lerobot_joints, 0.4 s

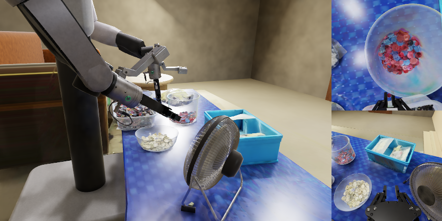R joints -46 59 -19 -92 44 -26 -4, 259 -341 173, 79 24 -56, 28 -96 -2, 22. L joints -11 11 42 -71 -58 57 39, 343 97 63, 13 -2 -99, -23 -97 -1, 10. Camera 60 -903 396, 28 90 -33, 95 -30 0
{"right_j1.pos": -45.8, "right_j2.pos": 58.6, "right_j3.pos": -19.2, "right_j4.pos": -92.2, "right_j5.pos": 44.4, "right_j6.pos": -25.8, "right_j7.pos": -4.2, "right_grip.pos": 31, "left_j1.pos": -11.2, "left_j2.pos": 11.0, "left_j3.pos": 41.8, "left_j4.pos": -70.6, "left_j5.pos": -57.5, "left_j6.pos": 56.7, "left_j7.pos": 39.4, "left_grip.pos": 14}

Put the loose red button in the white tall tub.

{"right_j1.pos": -45.8, "right_j2.pos": 58.6, "right_j3.pos": -19.2, "right_j4.pos": -92.2, "right_j5.pos": 44.4, "right_j6.pos": -25.8, "right_j7.pos": -4.2, "right_grip.pos": 30, "left_j1.pos": -14.0, "left_j2.pos": 23.1, "left_j3.pos": 47.2, "left_j4.pos": -91.2, "left_j5.pos": -62.5, "left_j6.pos": 65.9, "left_j7.pos": 36.9, "left_grip.pos": 10}
